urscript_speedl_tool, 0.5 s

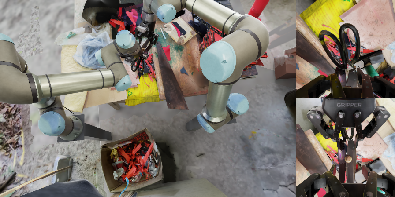R -30 872 597, -15 94 -31, -89 1 46, 67. L -60 886 532, 15 94 30, -90 0 44, 45. Camera 1043, -1 96 28, 100 1 0

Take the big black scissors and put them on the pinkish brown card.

speedl(in_tool([0.001, -0.001, 0.017, 0.00, 0.00, 0.00]), a=5) # right
rq_move(177) # right
speedl(in_tool([0.000, 0.000, 0.000, 0.00, 0.00, 0.00]), a=5) # left
rq_move(238) # left
